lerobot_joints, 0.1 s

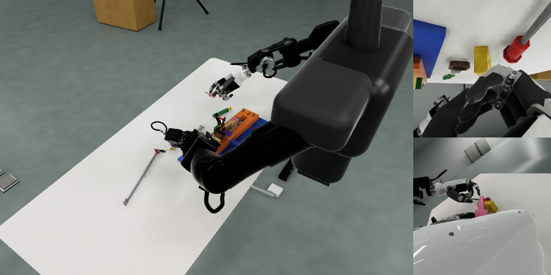R joints 45 -28 22 70 -25 -4 -16, 492 -115 125, 28 95 -16, 79 -32 -52, 16, tips -36 126 219, -31 160 204, -40 120 158, -60 125 150, -80 130 142. L joints -42 21 -21 -68 73 16 21, 513 114 66, 30 -81 -50, 94 34 0, 34, tips 36 120 223, 31 170 207, 41 123 159, 61 128 151, 82 134 144. Camera -118 796 841, 43 -62 -65, -82 -57 0
{"right_j1.pos": 45.5, "right_j2.pos": -28.4, "right_j3.pos": 22.0, "right_j4.pos": 70.5, "right_j5.pos": -24.6, "right_j6.pos": -4.3, "right_j7.pos": -15.6, "right_grip.pos": 17, "right_thumb_x.pos": -36.3, "right_thumb_y.pos": 126.2, "right_thumb_z.pos": 219.5, "right_index_x.pos": -31.2, "right_index_y.pos": 159.6, "right_index_z.pos": 204.2, "right_middle_x.pos": -39.5, "right_middle_y.pos": 119.9, "right_middle_z.pos": 158.5, "right_ring_x.pos": -60.1, "right_ring_y.pos": 124.9, "right_ring_z.pos": 150.1, "right_little_x.pos": -80.2, "right_little_y.pos": 130.0, "right_little_z.pos": 142.2, "left_j1.pos": -41.7, "left_j2.pos": 21.1, "left_j3.pos": -21.0, "left_j4.pos": -68.4, "left_j5.pos": 72.5, "left_j6.pos": 16.2, "left_j7.pos": 21.4, "left_grip.pos": 36, "left_thumb_x.pos": 36.2, "left_thumb_y.pos": 120.2, "left_thumb_z.pos": 223.4, "left_index_x.pos": 31.1, "left_index_y.pos": 170.2, "left_index_z.pos": 207.3, "left_middle_x.pos": 40.9, "left_middle_y.pos": 122.6, "left_middle_z.pos": 159.0, "left_ring_x.pos": 61.3, "left_ring_y.pos": 127.7, "left_ring_z.pos": 150.9, "left_little_x.pos": 81.7, "left_little_y.pos": 134.4, "left_little_z.pos": 144.4}

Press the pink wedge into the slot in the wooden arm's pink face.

{"right_j1.pos": 40.9, "right_j2.pos": -29.1, "right_j3.pos": 25.3, "right_j4.pos": 73.8, "right_j5.pos": -12.1, "right_j6.pos": -7.2, "right_j7.pos": -14.3, "right_grip.pos": 0, "right_thumb_x.pos": -36.3, "right_thumb_y.pos": 126.2, "right_thumb_z.pos": 219.5, "right_index_x.pos": -31.2, "right_index_y.pos": 159.5, "right_index_z.pos": 204.2, "right_middle_x.pos": -39.5, "right_middle_y.pos": 119.9, "right_middle_z.pos": 158.5, "right_ring_x.pos": -60.1, "right_ring_y.pos": 124.9, "right_ring_z.pos": 150.0, "right_little_x.pos": -80.1, "right_little_y.pos": 130.0, "right_little_z.pos": 142.1, "left_j1.pos": -41.7, "left_j2.pos": 21.1, "left_j3.pos": -21.0, "left_j4.pos": -68.4, "left_j5.pos": 72.5, "left_j6.pos": 16.2, "left_j7.pos": 21.4, "left_grip.pos": 43, "left_thumb_x.pos": 36.2, "left_thumb_y.pos": 120.7, "left_thumb_z.pos": 223.2, "left_index_x.pos": 31.1, "left_index_y.pos": 169.9, "left_index_z.pos": 207.3, "left_middle_x.pos": 40.9, "left_middle_y.pos": 122.6, "left_middle_z.pos": 159.0, "left_ring_x.pos": 61.3, "left_ring_y.pos": 127.7, "left_ring_z.pos": 150.9, "left_little_x.pos": 81.7, "left_little_y.pos": 134.4, "left_little_z.pos": 144.4}
